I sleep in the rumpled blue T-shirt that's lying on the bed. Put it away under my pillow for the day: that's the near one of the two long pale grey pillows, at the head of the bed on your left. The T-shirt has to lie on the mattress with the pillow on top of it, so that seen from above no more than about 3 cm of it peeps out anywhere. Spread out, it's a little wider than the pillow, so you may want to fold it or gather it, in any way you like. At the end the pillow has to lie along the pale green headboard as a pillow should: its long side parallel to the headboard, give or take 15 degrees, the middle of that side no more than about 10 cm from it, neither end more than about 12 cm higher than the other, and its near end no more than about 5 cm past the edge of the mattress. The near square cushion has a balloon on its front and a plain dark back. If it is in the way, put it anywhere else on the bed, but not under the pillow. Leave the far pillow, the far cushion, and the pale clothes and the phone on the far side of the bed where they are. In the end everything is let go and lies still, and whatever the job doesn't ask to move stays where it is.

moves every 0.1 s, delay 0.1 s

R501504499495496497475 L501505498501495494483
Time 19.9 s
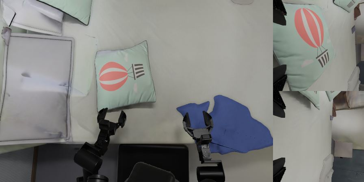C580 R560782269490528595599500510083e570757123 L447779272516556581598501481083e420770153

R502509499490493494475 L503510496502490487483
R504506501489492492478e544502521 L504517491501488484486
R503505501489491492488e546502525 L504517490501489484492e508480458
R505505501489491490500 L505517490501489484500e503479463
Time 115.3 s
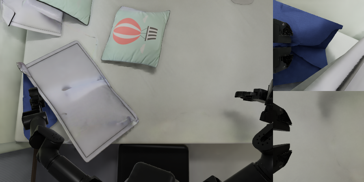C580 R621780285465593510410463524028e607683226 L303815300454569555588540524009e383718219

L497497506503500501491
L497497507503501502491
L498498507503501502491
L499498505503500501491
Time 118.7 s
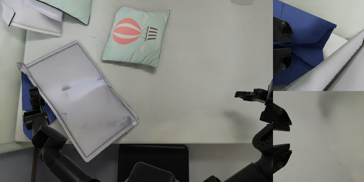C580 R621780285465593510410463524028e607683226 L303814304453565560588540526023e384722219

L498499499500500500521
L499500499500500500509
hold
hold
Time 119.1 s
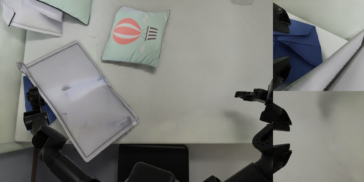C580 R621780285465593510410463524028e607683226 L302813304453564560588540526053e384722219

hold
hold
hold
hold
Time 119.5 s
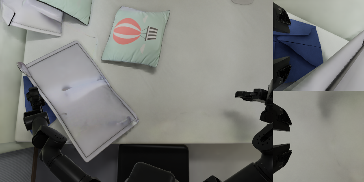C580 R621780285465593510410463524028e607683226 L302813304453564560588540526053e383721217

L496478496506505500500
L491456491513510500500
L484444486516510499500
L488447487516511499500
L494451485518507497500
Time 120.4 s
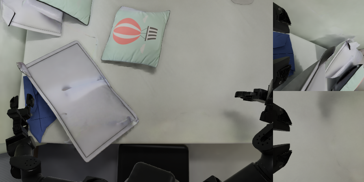C580 R621780285465593510410463524028e607683226 L300781291470535589594523523053e370711188

L515479477518492489500
L515476479518491489500e506514452
L518483477516491489500e508508461
L519490474514491489500
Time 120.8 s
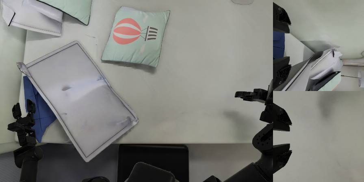C580 R621780285465593510410463524028e607683226 L306774281464518591593501537053e370718164

L518492473514491489500
L518489474514492489500
L518491473514492489500
L518490473514491489500
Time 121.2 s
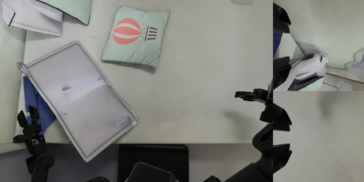C580 R621780285465593510410463524028e607683226 L314770270455507589586478546053e375722150

L519492473514491488500
L520491474514492489500e523520472
L519492474514491489500e526522474
L518491474514491489500
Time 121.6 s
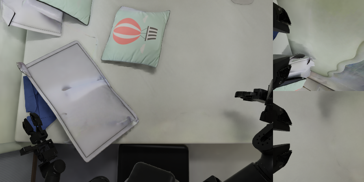C580 R621780285465593510410463524028e607683226 L321766258444498583575456550053e383729139

L519491475514492489500
L519492474514492489500
L520492474514491488500
L519493474514491488500
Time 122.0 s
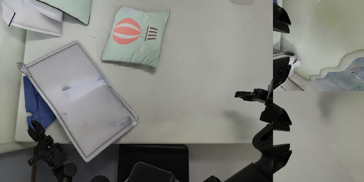C580 R621780285465593510410463524028e607683226 L328762247433491574560435547053e394736130

L520492475515492489500e533519485
L519492474514492489500e535519486
L520491474514491488500
L522492475513492489500
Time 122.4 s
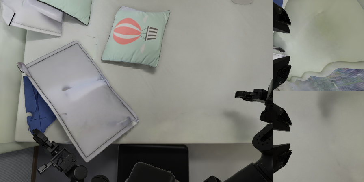C580 R621780285465593510410463524028e607683226 L336758236423489562542418538053e406742123

L526494477512494489500
L520496482509496492500
L523499486505498493500
L530499486503500493500e508487487
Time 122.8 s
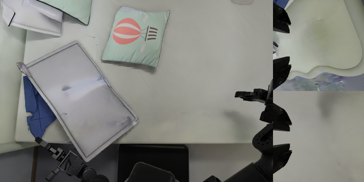C580 R621780285465593510410463524028e607683226 L345755227417491554528408528053e417744119

L534500484503501492500e505482486
L523502491502501495500
L524504495498503497500
L532504497496506497500e496478489
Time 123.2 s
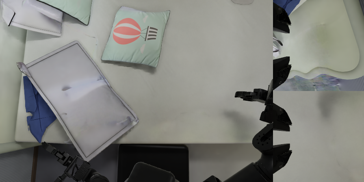C580 R621780285465593510410463524028e607683226 L355755222417496555521405525053e420739114

L537506496495507496500e494473488
L526505498496506498500
L525505499495506498500
L532505500494508498500
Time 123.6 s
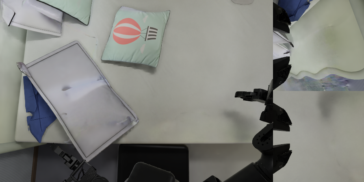C580 R621780285465593510410463524028e607683226 L367756220421502562520406528053e419731110

L537507499493509498500
L526506498495506498500e494486497
L526506498495505498500e492487499
L533506500494508498500
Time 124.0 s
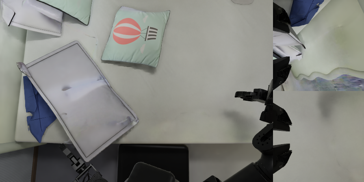C580 R621780285465593510410463524028e607683226 L379758220428508569521408534053e420723107

L537508499493509497500
L526505499495506498500
L526506498495506498500
L533506498494507498500e496488499
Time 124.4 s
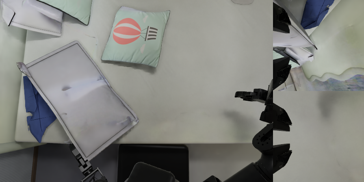C580 R621780285465593510410463524028e607683226 L391759220435515575523410538053e419717105

L537507497493508498500e496487499
L526506499496506498500
L525510497495507498500
L531512496495510498500
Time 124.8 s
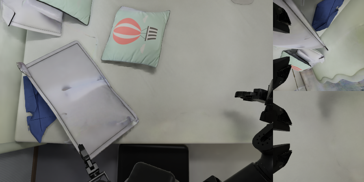C580 R621780285465593510410463524028e607683226 L403761219443522579525413542053e419713105

L536515494494511498500
L525511496496507498500
L520516494497508498500e482498507
L522523491497511498500e471500512
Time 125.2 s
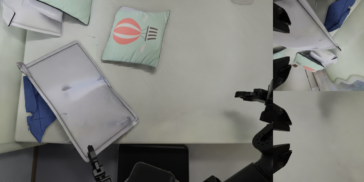C580 R621780285465593510410463524028e607683226 L414766217453528584528415544053e416709105

L525528489497513497500
L516517493498508498500
L511520492499508498500
L511527489500511497500
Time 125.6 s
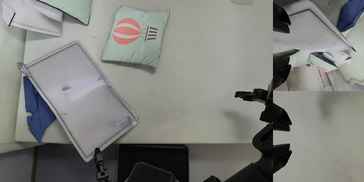C580 R621780285465593510410463524028e607683226 L421775213466531589532415542053e406709110

L513532488500512497500
L509522492500508498500e489503508
L506520492499506498500e495500504
L505517492500506498500
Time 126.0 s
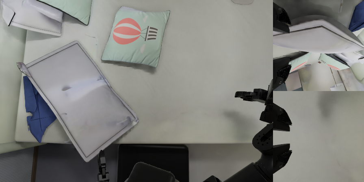C580 R621780285465593510410463524028e607683226 L425785209479532593534414537053e398712116

L505518493499506499500
L505513496500505499500
L504510497501504499500
L503508497500503499500
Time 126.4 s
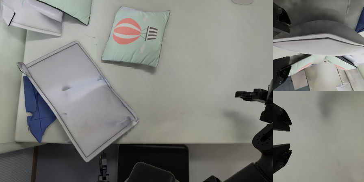C580 R621780285465593510410463524028e607683226 L427791206486533594535413535053e396712118

L503507498500503500500
L503507499501503500500
L503507499500503499500
L503506498
